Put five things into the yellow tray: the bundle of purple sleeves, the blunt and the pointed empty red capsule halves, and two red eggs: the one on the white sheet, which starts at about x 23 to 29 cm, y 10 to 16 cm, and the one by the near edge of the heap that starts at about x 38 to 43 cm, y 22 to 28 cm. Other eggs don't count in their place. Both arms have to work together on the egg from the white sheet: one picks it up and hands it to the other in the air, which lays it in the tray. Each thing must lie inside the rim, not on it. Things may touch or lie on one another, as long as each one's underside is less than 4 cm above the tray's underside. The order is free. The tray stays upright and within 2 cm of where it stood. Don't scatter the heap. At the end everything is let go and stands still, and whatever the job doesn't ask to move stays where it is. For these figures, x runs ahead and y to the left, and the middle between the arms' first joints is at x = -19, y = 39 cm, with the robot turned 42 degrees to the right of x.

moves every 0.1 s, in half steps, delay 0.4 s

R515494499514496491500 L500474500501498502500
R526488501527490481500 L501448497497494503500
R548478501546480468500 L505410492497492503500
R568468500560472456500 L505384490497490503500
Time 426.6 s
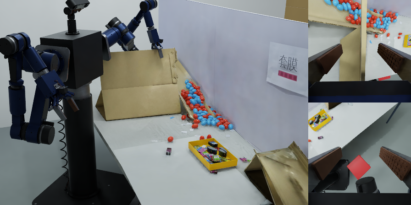C520 R418637574552584485463506407076 L506638817529595491529482406075

R584462501573462449500 L519418442499490503495
R597454502580452445500 L529462395498488505495
R605450508581444444500 L521512385501488508494
R609450511580440446500 L519542384501488508500
R611450529578434452500 L511568393501488508500
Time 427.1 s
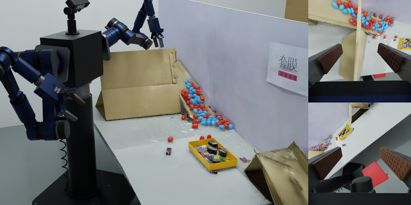C520 R430631573571565525486548414076 L507619814526596493538483409074

R610452542578430456500 L506580402501488508500
R602452568575428461500 L505584404501488508495
R595454588573426466500 L504586402501488508495
R586454604567434475500 L502586403503488507494
R576458612563440481500 L504586402503488507500
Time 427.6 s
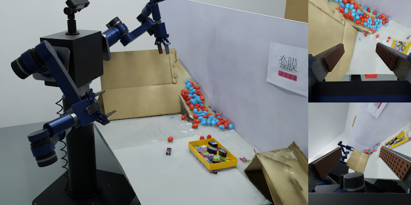C520 R458619576552488585552583480076 L513627785521598495550485415069

R569462617555456492500 L504586402500488506500
R566466618548466503500 L504584402500488506500
R571484614533482520500 L504584402500488506500
R575502609520490531500 L505586400500488506500
R566536578492506548495 L505584400503488507494
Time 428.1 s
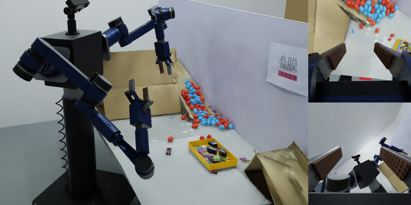C520 R482607601490429570557553562076 L514650759516599499560489421062

R557562549469514559495 L503584401503486507494
R550578526465526566500 L503584401500486506494
R545584524469534571500 L505584400500488506500
R542592521467536578500 L505584400502488506500
R542596521463538584500 L504586398502486506500
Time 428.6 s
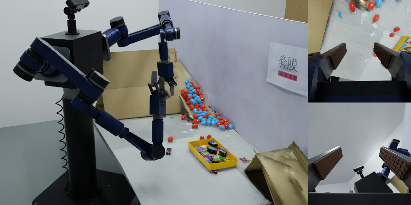C520 R501609629507419558537557574073 L516672733510599502570494429059

R535596519460532581500 L504582402501486504495
R529594519459522579500 L504576407501486504495
R523588517460510575500 L504556430500490504500
R518580521462502570500 L503538450500492504500
R517578517466490568500 L505518474
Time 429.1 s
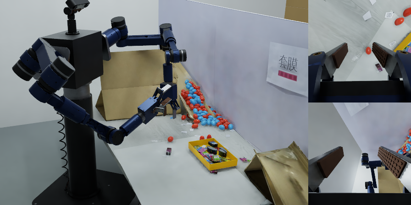C520 R515634638571472565498591541071 L517695707505600504578499437055

R511574519475482569500 L504502492
R511534513489486538500 L506496498
R505532524502480544500 L507496497
R500564517502470563500 L507496497
R506548521511474553500 L506496500
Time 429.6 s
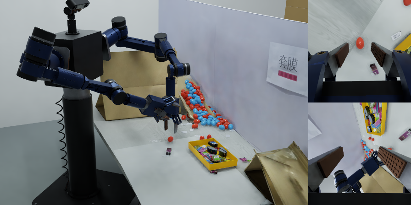C520 R520660640566548558437577508071 L518706693502600505582501442051

R501544521518478542500 L508496499
R500536513515484529500 L507496497
R498528511513490517500 L507496497
R498514507507496508500 L506496498
R500508504 L506496498
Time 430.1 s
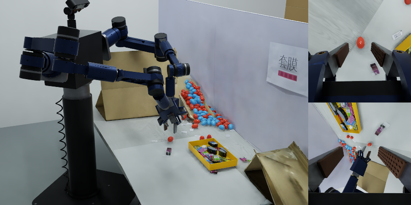C520 R520672643524568570409541491071 L517706693502600505582501442051

R499504503 L508496499
R498504501 L508496499
R498504501 L507496497
R501504502 L507496497
R499504503 L508496499
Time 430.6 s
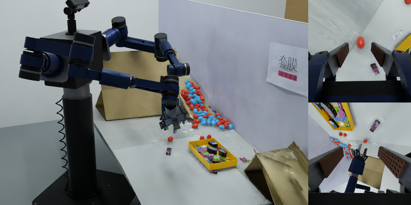C520 R520676644512564576406531489071 L517706693502600505582501442051

R499504503 L506496498
L506496498
R498504501 L507496497
R498504501 L508496499
R498504501 L508496499
L507496497
L507516497494496500500
L509536496490492502500
L509546501493492503500
L509548501496496501500
L507538502
L504526499
L506512498498498501493
L508502499498498501493
L508496499500498500486
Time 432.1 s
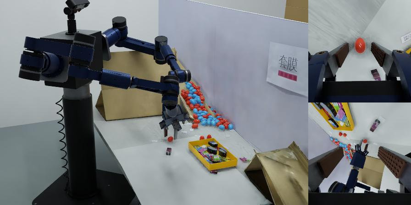C520 R520676645512564576406531488071 L518716693500600501583500445051

L507496497500498500486
L507496497499498498486
L508496499499498498486
L510496498498498501486
L508496499498498501486
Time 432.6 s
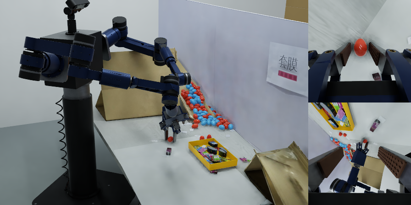C520 R520676645512564576406531488071 L518720693500600501583500445037

L508474499499498498493
L507452497499498498493
L509432496497498499493
L510422498
L512450498
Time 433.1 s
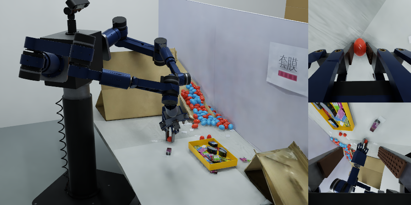C520 R520676645512564576406531488071 L517719693500600501583501444025

L509482496
L506496500
L508496499
L507496497
L507496497
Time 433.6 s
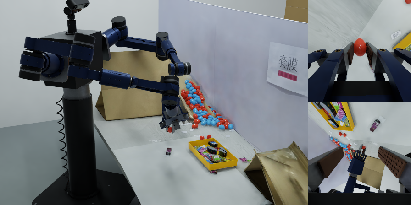C520 R520676645512564576406531488071 L518706693501600500583499444025

L507496497
L508496499
L508496499
L506496498
L506496498
L508496499
L508496499
L510488481491512493490
L513482465481526488490
L518472444469544475490
L521466430463556465490
L519462425464560456490
L520460422466562449490
R503514520499498498500 L517462425471558447490
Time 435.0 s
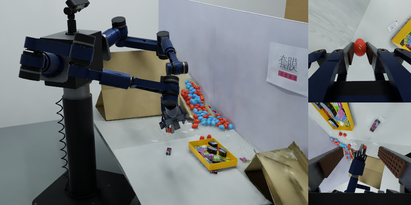C520 R520676645512564576406531488071 L518705688506599490573489433025

R505530537499496496500 L518464429475550445490
R503536544500494496500 L512472446482536458490
R503536542500494496500 L509482467489522470490
R501520525 L509490484494510485490
R498504507 L505496496
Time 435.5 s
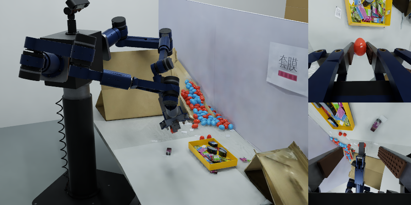C520 R521678647512564576406532488071 L522695666531581450511445417025

L509496501
L509496501
L506496500
L506496500
L508496499
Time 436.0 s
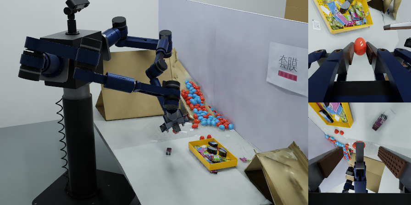C520 R521684654511564576407534484071 L523692660537571440488439421025

L509496501
L509496501
L508496499
L506496500
L506496500
L509496501
R503512514 L509496501
R504524528 L507496502
R503528537 L506496500
R503530537 L508496499
R502524529 L509496501
R502518523 L509496501
R502510512500500500493 L508496499
R500504504500500500493 L508496499
R498500501500500500486 L509496501
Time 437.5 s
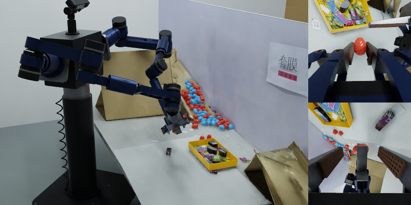C520 R522689661511564576407534485071 L523692660537571440488439422025

R500500500500500500486 L507496502
R500500500500500500486 L506496500
R500500500500500500486 L508496499
R500500500500500500486 L508496499
R500500500500500500486 L509496501
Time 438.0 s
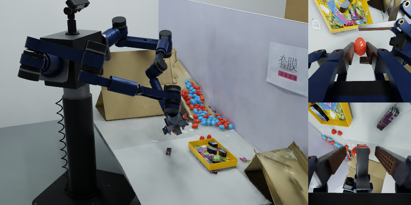C520 R523691663511564576407534485054 L523692660537571440488439421025

R500500500500500500486 L509496501
R500500500500500500493 L509496501
R500500500500500500493 L508496499
R500500500500500500493 L506496500
L506496500
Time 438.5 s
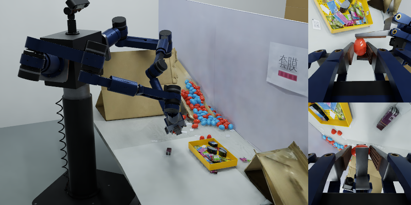C520 R523691663511564576407534485038 L523692660537571440488439421025

L509496501
L509496501
L507496502498498501526
L506494500498498501526
L508494499500498500521
L509496501500498500505
L499480515
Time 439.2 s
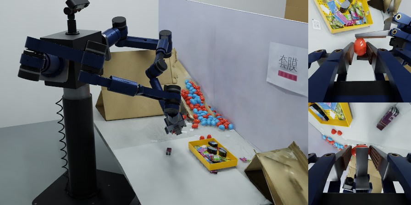C520 R523691663511564576407534485038 L523692660537571440488439422027

L492464529
R514504491496514506490 L517470556514502497500
R526510479490528514490 L543484580528506496500
R542514463488544519490 L575510581535508497500
R557518453485556523490 L594536574540508498500
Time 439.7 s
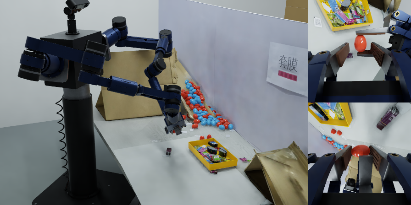C520 R523691663511564576407534485038 L521690662536571440488439421049

R556518451487560522490 L599546572542508499500
R555516454489560517490 L597546571543510501500
R552516455492556514490 L589544567540510504500
R551516460496556512490 L586542564536510506500
R548516463497554510490 L564530546527508503500
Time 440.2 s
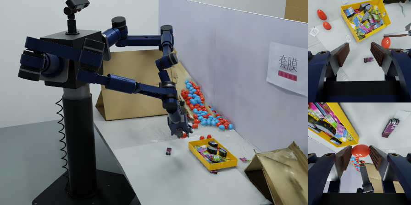C520 R533696655526574562404517520038 L536693682535585461478467408049

R546518464496552508490 L545520530518504502500
R547518461499554503490 L525508514507500502500
R548516463501556502490 L510498503
R542522465502554499490 L506496500
R542526469501552497490 L509496501
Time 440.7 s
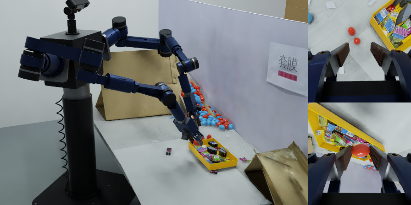C520 R548699642545581537428508569038 L555704698530595488468498405049

R528536479502532499490 L509494501
R517542489501514497490 L506494500
R506540493500506500490 L506496500
R498534501 L506496500
R499516503 L509496501
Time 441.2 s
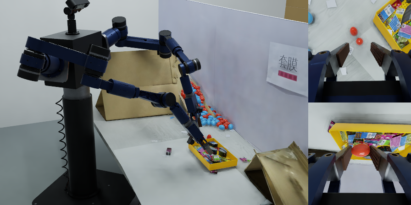C520 R560705632557581513470506595038 L556705699529595490467500406049

L509494501
L506494500
L506496500
L508496499
L509494501
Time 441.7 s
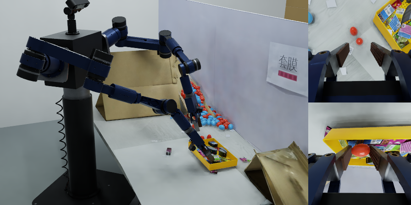C520 R562712631558581511474506596038 L556705699529595490467500406049

L506494500
L506494500
L508496499
L509496501
L507494502
L506494500
L508496499
R500500500500500500517 L516514498
R500500500500500500517 L522534496
R500500500500500500514 L522544496
L522548496
R490474497 L518536497
R480448497 L515524499
R459452494491486505500 L513510500500500500493
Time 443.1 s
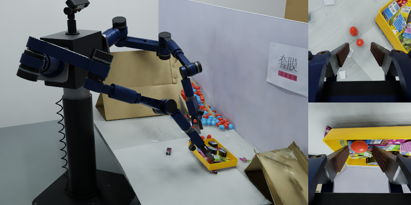C520 R562712631558581511474506596052 L558711699529595490468500405049

R437470498486470514500 L508502499500498500493
R418498514486450520500 L508496499497498499486
R405520527485434523500 L508494499497498499486
R397518545493428522496 L507496502500498500486
R391508558499422520500 L509496501500498500486
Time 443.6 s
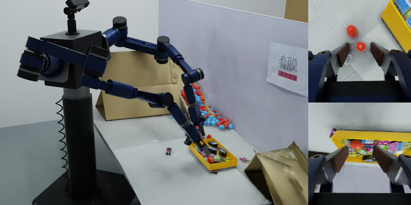C520 R554705632554584512466509594053 L561718698529595491467501406046

R397492566509424512495 L509494501497498499486
R403480573515426505500 L509494501497498499486
R430480552513446501500 L505472502499498498493
R455482538511466502500 L503450501500498500493
R477490519505484502500 L503430501498500501493
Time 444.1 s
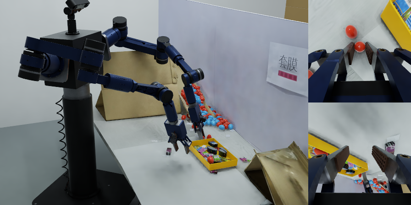C520 R527708643523592531413504550050 L561718697529595490467500406025

R495498504 L503418503
L508448504
L509482501
L506494500
L508494499
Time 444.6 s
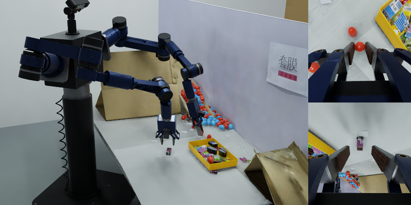C520 R513704653507589545401499516048 L559709698528595490466500406025

L508496499
L506496500
L507494502
L507494502
L509494501
L508496499
L506494500
L506494500
L509496501
R500518511 L507496502
R501538521 L507494502
R500550528 L509494501
R500552528 L508494499
R498542522 L508496499
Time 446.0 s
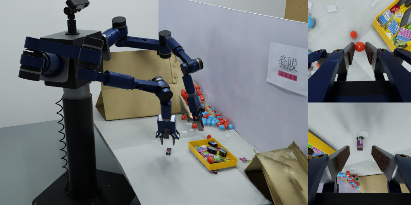C520 R513704653507589545401500516048 L559705698529595490466500406025

R500530517 L504498500
R501514508502500499493 L504496500
R499504503502500499493 L504496500
R500502500500500500486 L503496473495502493490
R500502500500500500486 L501498446492508490490
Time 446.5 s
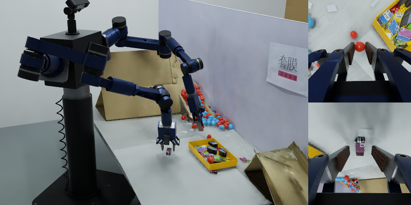C520 R514715659507589545401500516048 L559705698529595490466500406025

R500500500500500500486 L494498410486516486490
R500500500500500500486 L494498382482520479490
R500500500500500500486 L490498371483522477490
R500500500500500500488 L490498371485522476490
R499478496500500500488 L491516403487516482490
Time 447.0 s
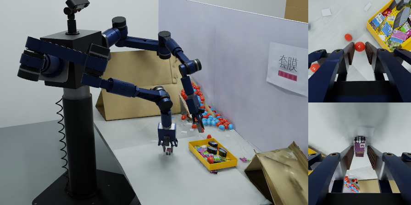C520 R513717660507589545401500516028 L559705690533593485463498407025

R497454493500500500493 L494534434491510488490
R501434485499500498493 L499538468496504495490
R500426483499500498493 L502532493
R502454489 L503516501
R503486497 L504502500
